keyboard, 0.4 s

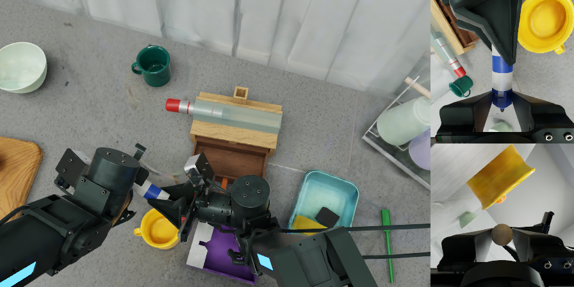R -107 666 171, -97 11 20, -23 -61 -76, 30. L -158 642 200, 1 84 54, -55 46 -70, 30. Camera 780, 0 92 39, 100 0 0

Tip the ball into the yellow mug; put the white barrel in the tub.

R> w2 i11 e4 l6 x30 L> w1 k10 q3 j6 x30
